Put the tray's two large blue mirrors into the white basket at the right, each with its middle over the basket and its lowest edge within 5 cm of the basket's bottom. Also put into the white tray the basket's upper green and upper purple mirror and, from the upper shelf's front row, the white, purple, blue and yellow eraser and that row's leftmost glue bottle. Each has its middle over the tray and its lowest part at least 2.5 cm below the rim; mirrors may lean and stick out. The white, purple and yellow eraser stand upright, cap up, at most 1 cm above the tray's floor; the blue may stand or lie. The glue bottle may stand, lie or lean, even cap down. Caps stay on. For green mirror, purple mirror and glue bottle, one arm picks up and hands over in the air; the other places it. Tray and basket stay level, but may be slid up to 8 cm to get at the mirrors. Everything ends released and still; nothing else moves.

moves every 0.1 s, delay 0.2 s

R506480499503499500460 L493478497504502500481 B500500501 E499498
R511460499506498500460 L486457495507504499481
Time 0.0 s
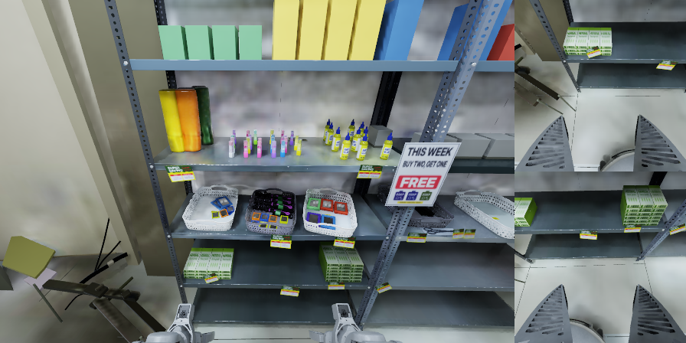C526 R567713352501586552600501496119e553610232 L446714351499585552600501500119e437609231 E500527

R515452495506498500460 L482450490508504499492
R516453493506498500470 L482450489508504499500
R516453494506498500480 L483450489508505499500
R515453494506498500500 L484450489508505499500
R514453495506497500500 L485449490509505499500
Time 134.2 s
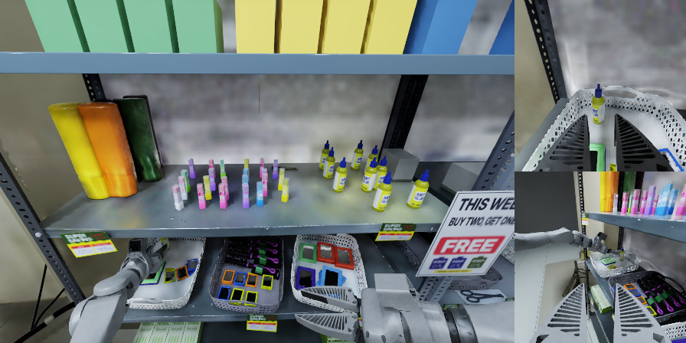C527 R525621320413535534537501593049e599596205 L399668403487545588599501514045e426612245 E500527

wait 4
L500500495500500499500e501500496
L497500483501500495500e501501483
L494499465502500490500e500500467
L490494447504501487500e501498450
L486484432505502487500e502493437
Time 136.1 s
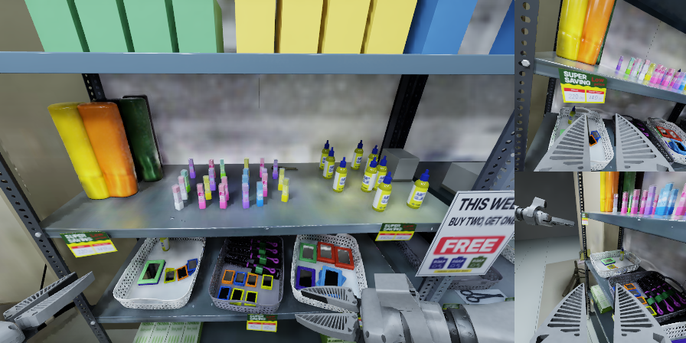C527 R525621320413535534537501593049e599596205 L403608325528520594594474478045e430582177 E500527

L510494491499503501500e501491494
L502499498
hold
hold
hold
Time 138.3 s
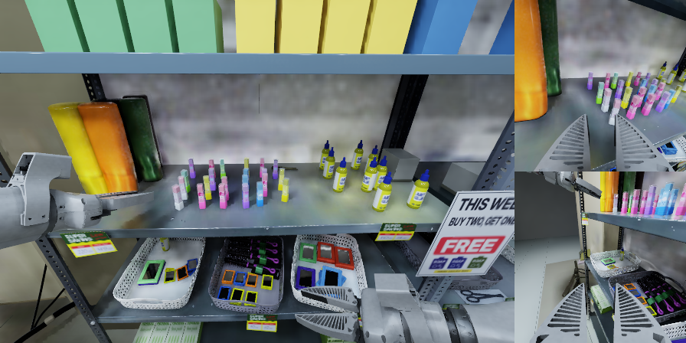C527 R525621320413535534537501593049e599596205 L429575358536540584593489466045e384555207 E500527

L515498501498503508500e493484520
L508499501499502505500e496490512
L503499501e498496506
hold
hold
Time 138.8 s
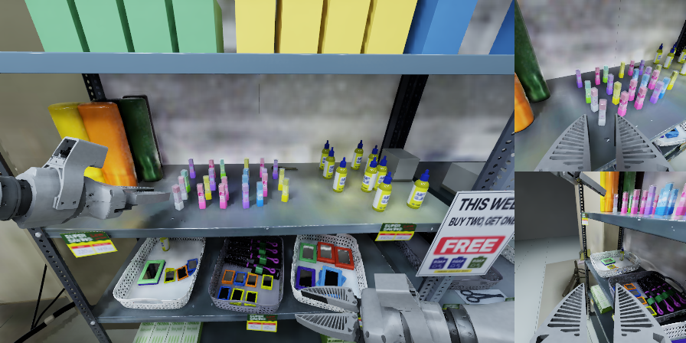C527 R525621320413535534537501593049e599596205 L438575359534549581592500461045e379546218 E500527

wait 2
L503503510e498494509
L513513528e495483526
L518523541e494476539
L515522533e497480533
L507510515e499490516
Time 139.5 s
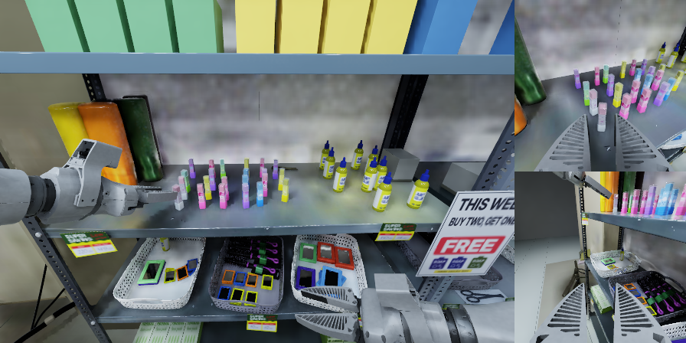C527 R525621320413535534537501593049e599596205 L441579366534549580592500462045e378543223 E500527

L501502504
L498500502
L498499502
L498499502
hold
hold
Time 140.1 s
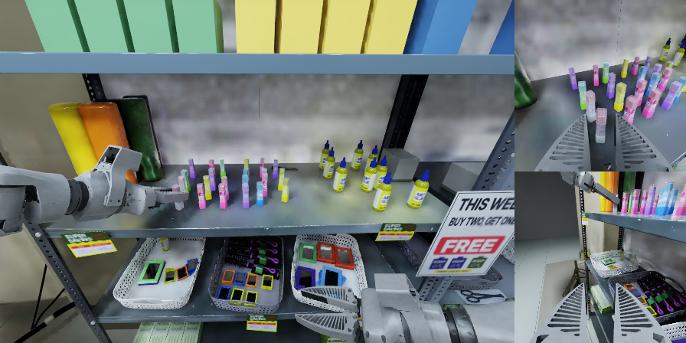C527 R525621320413535534537501593049e599596205 L444583372534549581592500461045e377539230 E500527

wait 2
L500500500500500500495
L500500500500500500495
L500500500500500500492
L500500500500500500492
L500500500500500500492
L500500500500500500492
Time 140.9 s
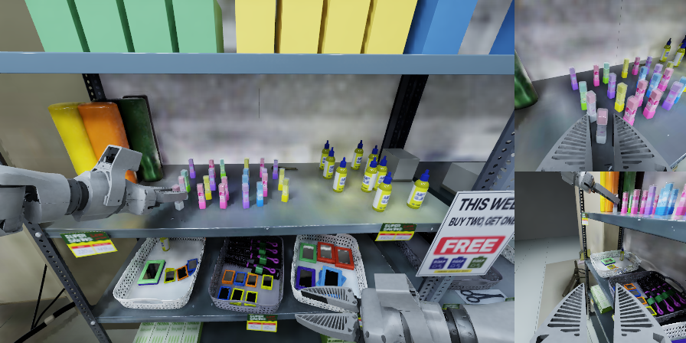C527 R525621320413535534537501593049e599596205 L444583373533549581592500462035e377539230 E500527

L500500500500500500492
L500500500500500500492
L500500500500500500492
L500500500500500500492
L500500500500500500492
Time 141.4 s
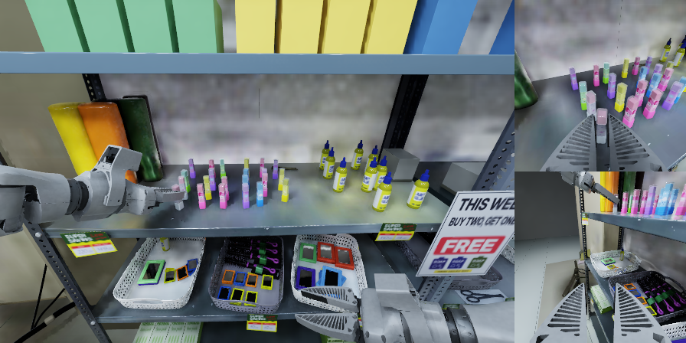C527 R525621320413535534537501593049e599596205 L444583373533549581592500462020e377539230 E500527

L500500500500500500495
L500500500500500500495
L500500500500500500506
hold
hold
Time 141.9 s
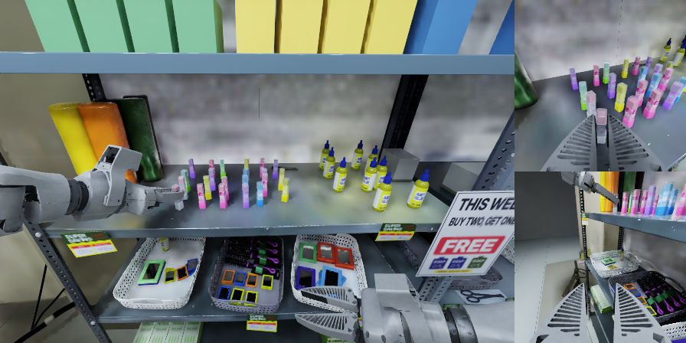C527 R525621320413535534537501593049e599596205 L444583373533549581592500462018e377538230 E500527

hold
L500477500
L500454500
L507457488505502499500
L514469476509503497500
L518473469510503495500
L517471470511503494500
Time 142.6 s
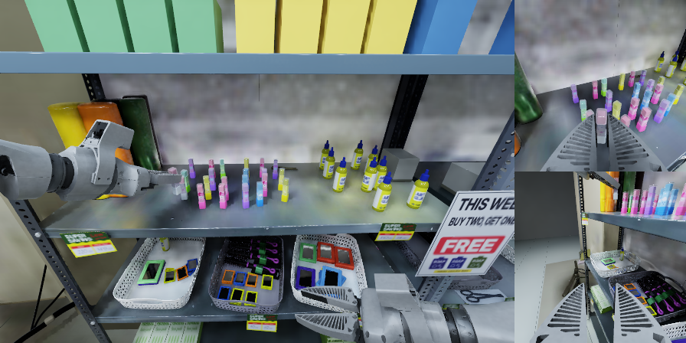C527 R525621320413535534537501593049e599596205 L446568370535545582592501460018e377538228 E500527

L516471470511504494500
L516471470511503495500
L509482483506501497500
L503494495
L501499499e501506501
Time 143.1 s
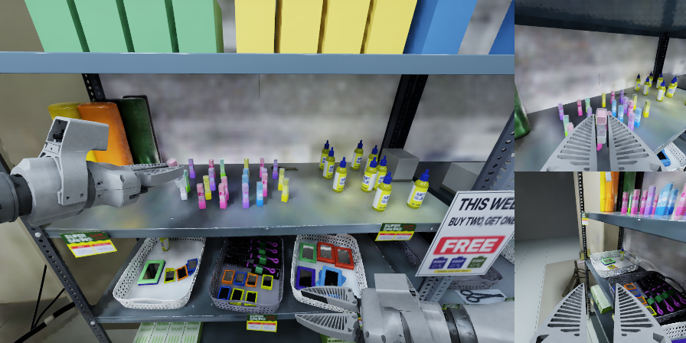C527 R525621320413535534537501593049e599596205 L454555356542527587590501456018e382553211 E500527

L501499499e501506501
hold
hold
hold
hold
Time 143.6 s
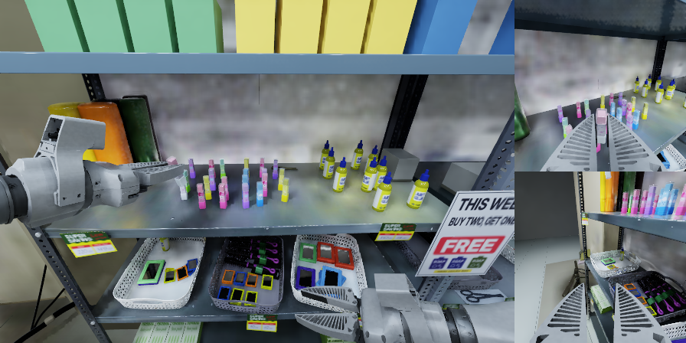C527 R525621320413535534537501593049e599596205 L454554355543525587590501455018e382555211 E500527

L503501500500501499500e500502500
L510503502500503497500e499501503
L520505505500507495500e497499508
L529509507500510493500e496497512
L536513505500512492500e495496515
L542519500500514492500e495496516
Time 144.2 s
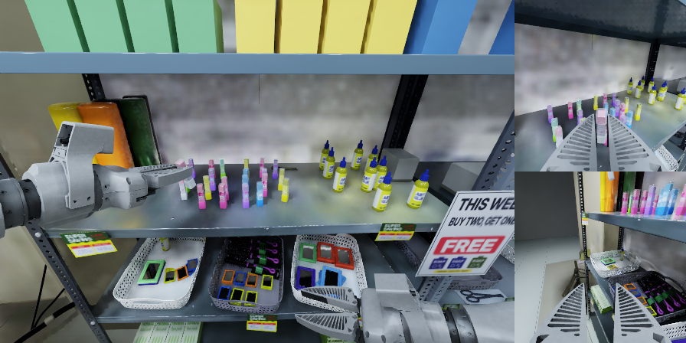C527 R525621320413535534537501593049e599596205 L461556356550523583586496449018e382555213 E500527

L546526494501516493500e495497518
L550533484501518493500e496498519
L552539471500520494500e497499519
L552545456500522495500e497500518
L550549442500523496500e498501516
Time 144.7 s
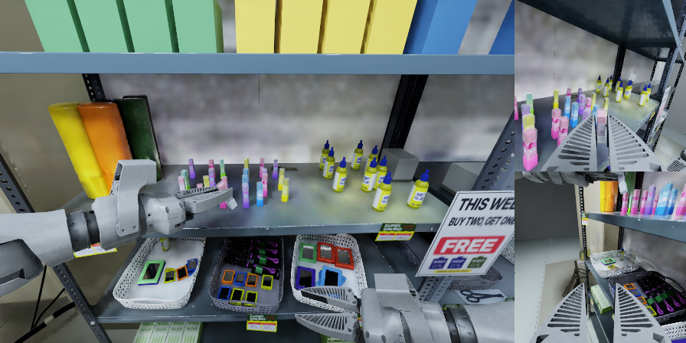C527 R525621320413535534537501593049e599596205 L485571352575515565567485427018e379555221 E500527

L545550429500524497500e499502514
L539548419500524498500e500503512
L532543414500523498500e500503510
L524536415499521498500e500503508
L516528424499518498500e500502506
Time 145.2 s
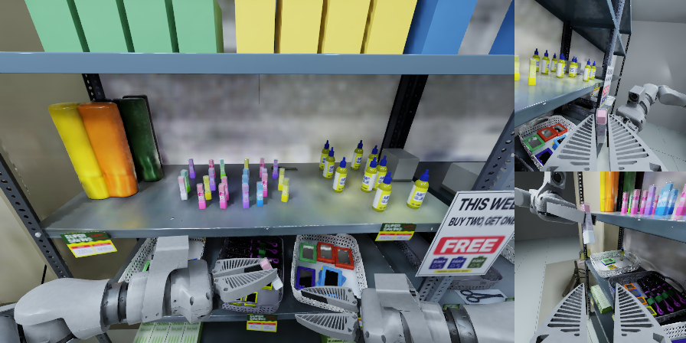C527 R525621320413535534537501593049e599596205 L509596317595510528530481406018e379556229 E500527

L509520440499514499500e500502505
L504511464500509499500e500501503
L502505484500504500500e500501502
L500501497
hold
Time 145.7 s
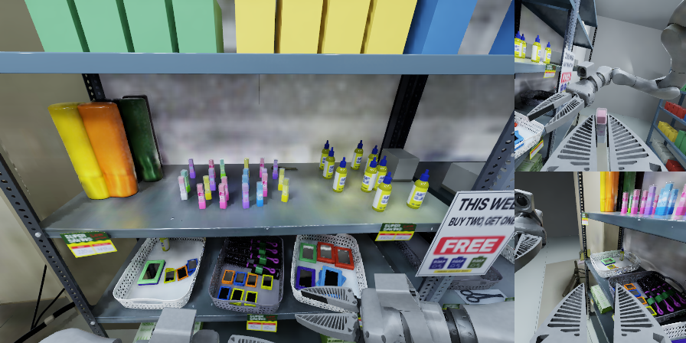C527 R525621320413535534537501593049e599596205 L516608288600508504506479402018e379557231 E500527

L500501498
L500501498
L501501498
L501501498
hold
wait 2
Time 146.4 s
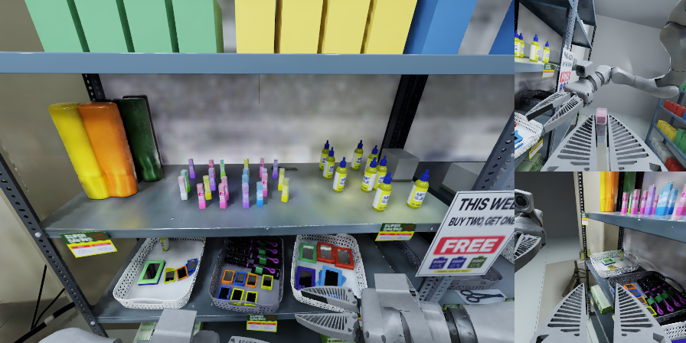C527 R525621320413535534537501593049e599596205 L516608287600508503505479402018e379558231 E500527

L497504508500498500500e501503499
L488515533501492503500e502507497
L474529568503483506500e503514495
L457541600504474508500e506522495
L437546624504468509500e509529497
L416547638503463510500e512535500
L444526586502476505500e508523501
